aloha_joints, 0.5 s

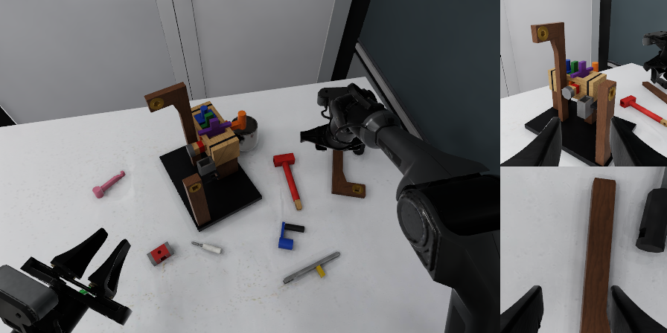R joints 1 126 -93 -10 43 21, 506 -327 81, 34 -19 -92, -24 -96 11, 43. L joints -32 73 -11 1 -53 -10, 277 120 219, 84 -54 -5, -55 -84 0, 35. Camera 81 -54 646, 57 -9 -81, -16 -99 0
[-0.559, 1.266, -0.200, 0.009, -0.921, -0.169, 0.33, 0.011, 2.194, -1.630, -0.181, 0.756, 0.358, 0.41]

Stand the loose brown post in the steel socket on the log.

[-0.559, 1.266, -0.200, 0.009, -0.921, -0.169, 0.32, -0.062, 2.255, -1.744, -0.032, 0.954, 0.287, 0.40]
